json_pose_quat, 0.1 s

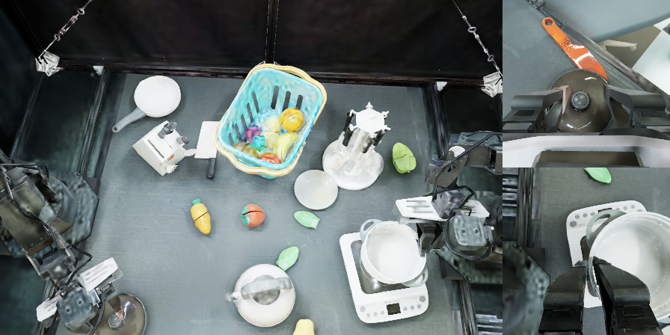R -69 -305 141, -56 -1 -83, -5 100 3, 4. L -221 284 64, -52 -41 -75, -65 76 2, 41. Camera -301 15 917, 44 2 -90, 5 -100 1
{"right": {"position": [-0.069, -0.305, 0.141], "rotation": [0.292, 0.031, -0.956, -0.007], "gripper": 0.004}, "left": {"position": [-0.221, 0.284, 0.064], "rotation": [0.335, 0.326, -0.877, 0.111], "gripper": 0.041}}

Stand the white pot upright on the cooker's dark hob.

{"right": {"position": [-0.069, -0.312, 0.119], "rotation": [0.300, 0.022, -0.954, 0.009], "gripper": 0.000}, "left": {"position": [-0.217, 0.285, 0.061], "rotation": [0.331, 0.330, -0.877, 0.110], "gripper": 0.042}}
